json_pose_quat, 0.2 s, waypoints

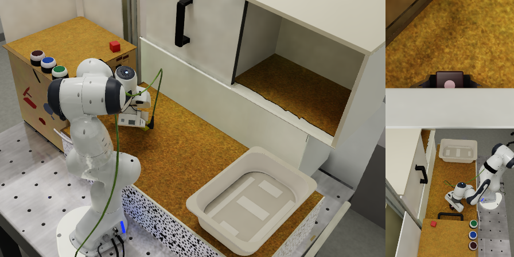R 259 -334 62, 30 -24 -92, -69 -73 -3, 35. Camera -886 638 1258, 47 -59 -65, -74 -67 6
{"arm": {"position": [0.259, -0.334, 0.062], "rotation": [0.059, 0.910, -0.365, 0.186], "gripper": 0.035}}

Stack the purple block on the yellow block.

{"arm": {"position": [0.221, -0.337, 0.083], "rotation": [0.097, 0.828, -0.528, 0.160], "gripper": 0.000}}
